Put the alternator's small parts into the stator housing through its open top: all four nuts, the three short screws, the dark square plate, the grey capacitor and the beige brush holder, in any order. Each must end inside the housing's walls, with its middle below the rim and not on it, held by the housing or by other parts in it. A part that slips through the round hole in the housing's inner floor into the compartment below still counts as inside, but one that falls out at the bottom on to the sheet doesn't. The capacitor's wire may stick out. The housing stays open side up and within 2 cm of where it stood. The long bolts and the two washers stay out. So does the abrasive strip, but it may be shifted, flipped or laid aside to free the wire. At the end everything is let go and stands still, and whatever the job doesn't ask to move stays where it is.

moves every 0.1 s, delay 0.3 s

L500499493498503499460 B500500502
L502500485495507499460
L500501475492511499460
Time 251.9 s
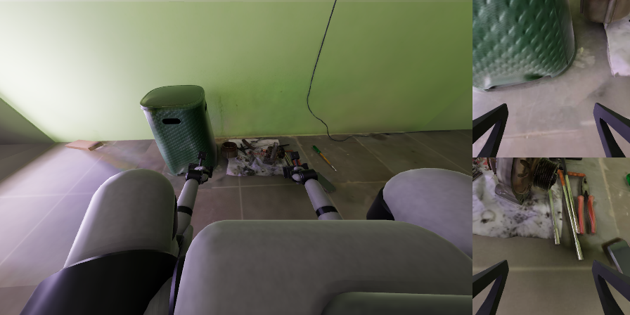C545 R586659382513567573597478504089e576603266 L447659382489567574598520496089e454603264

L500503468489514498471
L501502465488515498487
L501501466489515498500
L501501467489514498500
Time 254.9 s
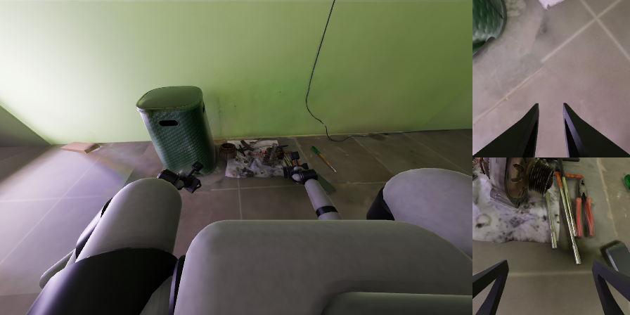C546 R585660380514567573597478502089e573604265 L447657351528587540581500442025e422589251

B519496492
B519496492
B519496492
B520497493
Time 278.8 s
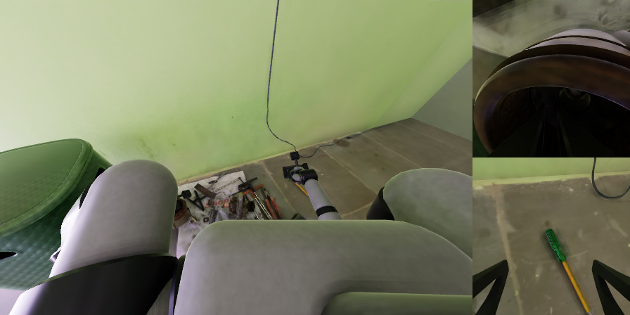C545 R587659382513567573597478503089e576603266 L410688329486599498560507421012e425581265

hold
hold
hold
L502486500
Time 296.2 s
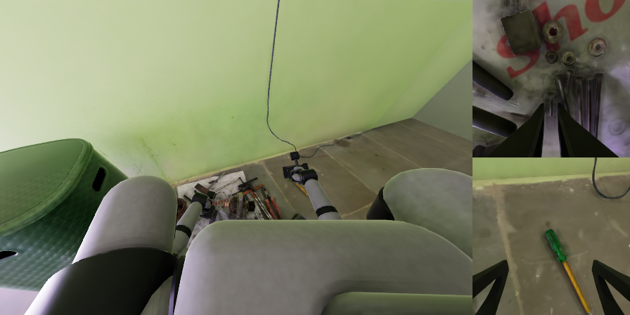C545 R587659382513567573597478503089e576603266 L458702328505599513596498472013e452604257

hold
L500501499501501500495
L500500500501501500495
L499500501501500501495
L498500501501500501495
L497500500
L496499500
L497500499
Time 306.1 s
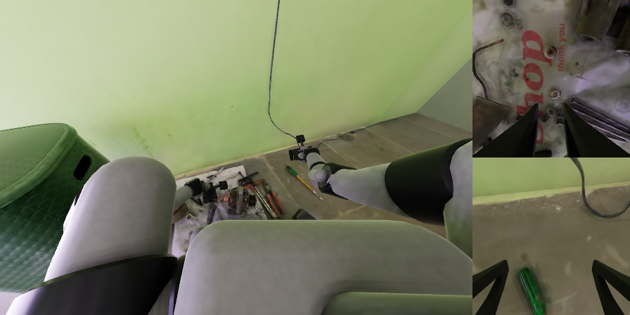C545 R601652413513567573598478503089e570576306 L470680345526596508529500404025e430585271

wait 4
L502507499
L504511499
L504509499
L505508499
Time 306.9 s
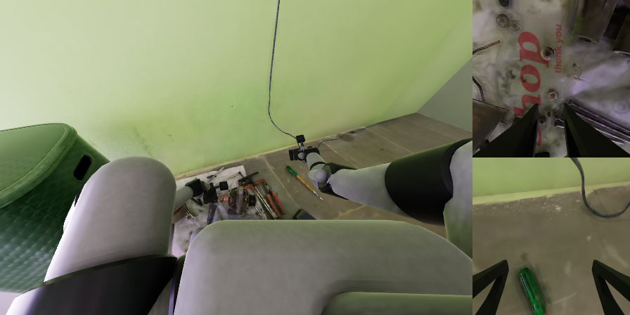C545 R601652413513567573598478503089e570576306 L471681345526596508529500404025e430586271

L503507501
L503506500
L503506500
L502507501
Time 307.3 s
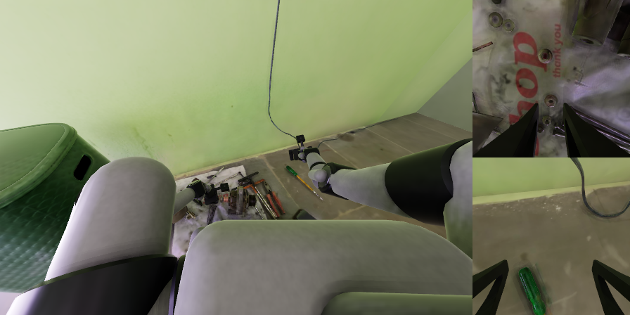C545 R601652413513567573598478503089e570576306 L472685344526596507529499404025e432587272

L502507501
L502505501
L501504501
L500504501
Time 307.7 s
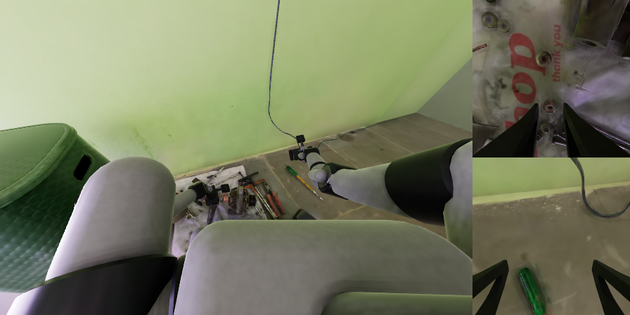C545 R601652413513567573598478503089e570576306 L473687344526596507529499404025e434589272

L500502501
hold
hold
hold
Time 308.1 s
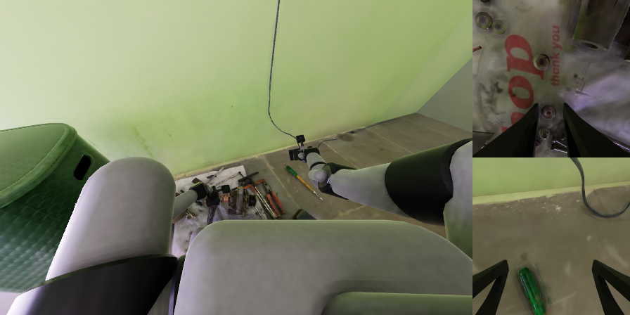C545 R601652413513567573598478503089e570576306 L473688344526596507529499404025e434589272

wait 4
L500501502501500500495
L500501502501500500495
L500501502501499500492
L498501502501499501492
L498501503501499501492
L498501503502499501494
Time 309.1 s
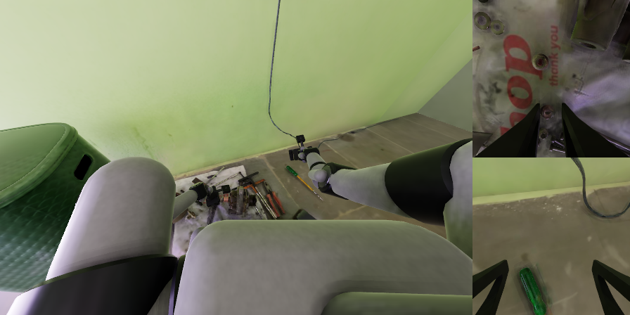C545 R601652413513567573598478503089e570576306 L473688344527596507529499404021e434589272

L499500501501499500494
L498500500500499500495
L499501499500500500495
L499501500500500500506
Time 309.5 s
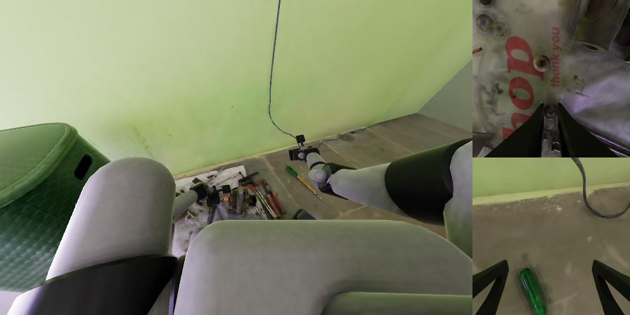C545 R601652413513567573598478503089e570576306 L474688344526596508528500404014e435590272

hold
hold
hold
hold
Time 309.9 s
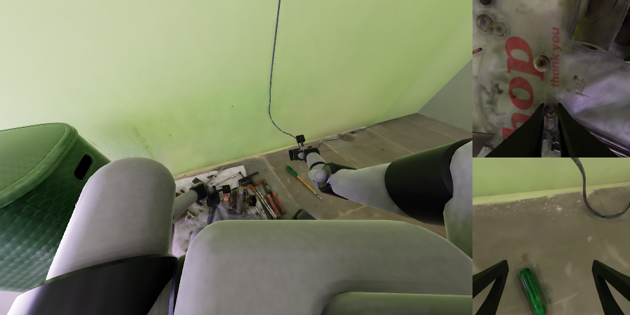C545 R601652413513567573598478503089e570576306 L474688344526596508528500404014e434589272

hold
L500495499
L499489499
L488478499499501503500
L477471497498502505500
L464465497497505509500
L455463495496507512500
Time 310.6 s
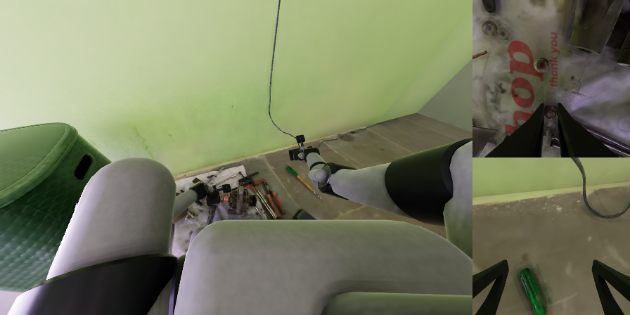C545 R601652413513567573598478503089e570576306 L474684343526596508528500404014e431586271

L453462495496507513500
L452462496497507513500
L450465495497508514500
L449468494496508514500
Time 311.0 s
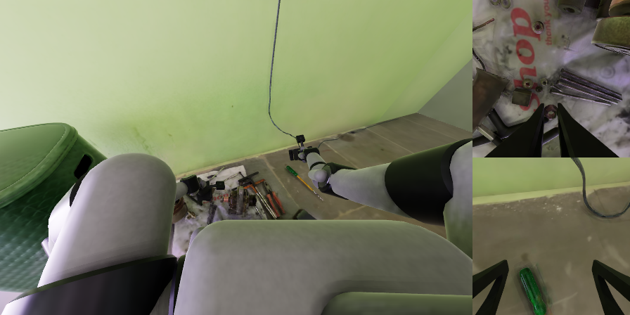C545 R601652413513567573598478503089e570576306 L460669340514599500519497402014e422574271

L453478494496507512500
L458485495497507510500
L463490494497506509500
L463495493497505509500
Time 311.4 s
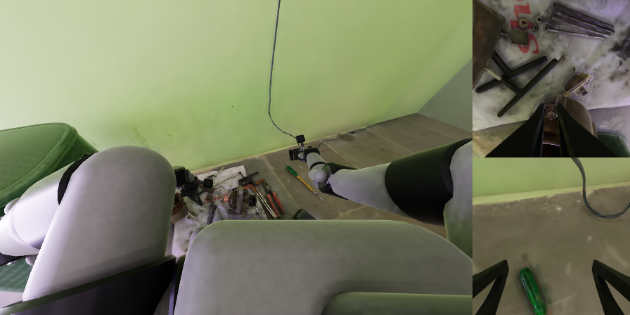C545 R601652413513567573598478503089e570576306 L441657338496600494510495401014e416560271

L461499494497505509500
L460501494497505508500
L461507493497505508500
L463511494497505508500
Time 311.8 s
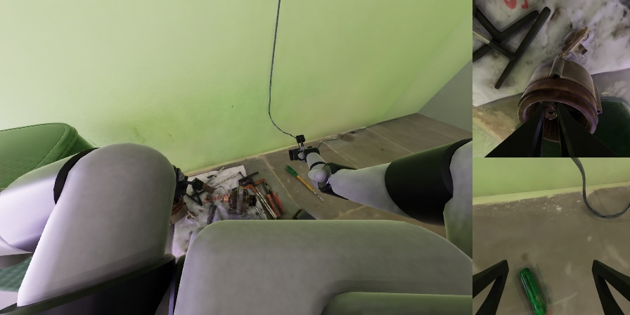C545 R601652413513567573598478503089e570576306 L428655335484598491503492400014e413554270

L473511494498504506500
L485516496499502502500
L493519500
L494520500
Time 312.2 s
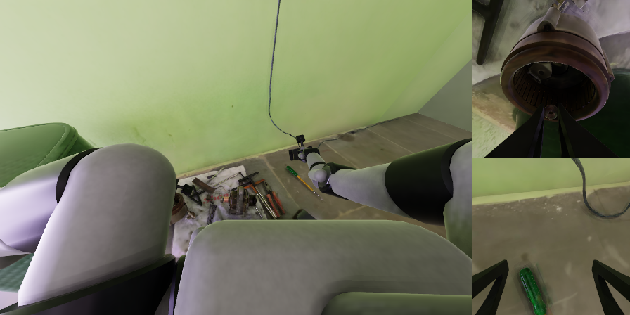C545 R601652413513567573598478503089e570576306 L413658332474596489498488401014e413554269

L498515503
L497511504
L497509504
L497508503
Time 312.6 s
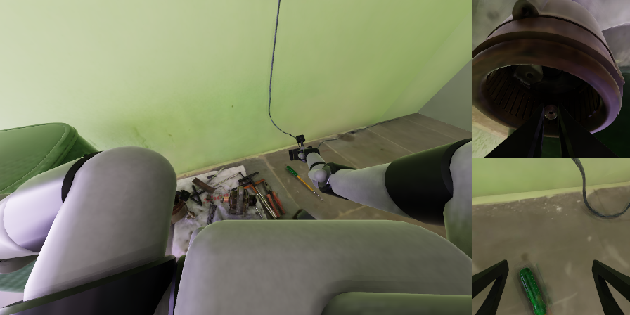C545 R601652413513567573598478503089e570576306 L411665330474596488497486401014e414558269

L499508504
L498507504
L498507504
L498506503
